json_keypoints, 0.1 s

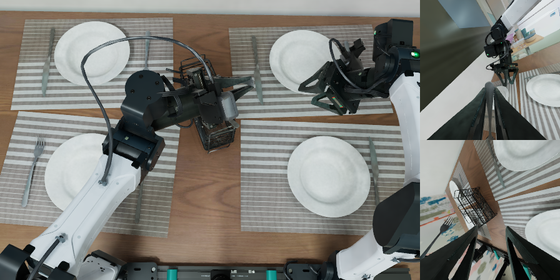R 389 -186 214, 24 58 -78, -35 -70 -63, 45. L 334 -22 349, 37 -93 0, -76 -30 -58, 13. Camera 28 50 907, 34 -2 -94, 1 -100 2
{"right": {"points": [360.7, -256.0, 307.8, 400.4, -163.6, 234.7, 377.6, -209.1, 193.9]}, "left": {"points": [289.9, 89.7, 349.0, 321.4, -26.9, 339.6, 346.5, -17.0, 358.8]}}

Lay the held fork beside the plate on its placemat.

{"right": {"points": [332.6, -231.8, 333.1, 370.7, -131.3, 270.5, 344.8, -170.9, 225.4]}, "left": {"points": [257.3, 96.5, 331.7, 288.8, -19.6, 335.4, 303.2, -13.6, 347.8]}}
